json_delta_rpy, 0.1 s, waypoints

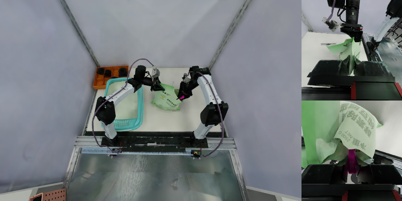R 271 -183 228, -3 52 -85, -12 -85 -52, 20. L 323 -70 278, -13 -98 -15, -98 11 16, 11. Camera -162 -7 970, 49 3 -87, 2 -100 -3

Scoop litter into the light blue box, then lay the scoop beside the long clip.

{"right": {"position": {"x": 11.3, "y": -0.2, "z": -8.2}, "rotation": {"roll": 0.9, "pitch": 2.9, "yaw": -6.5}, "grip": 0.00}, "left": {"position": {"x": 0.3, "y": -1.3, "z": -0.8}, "rotation": {"roll": -0.4, "pitch": -1.7, "yaw": -0.2}, "grip": 0.00}}
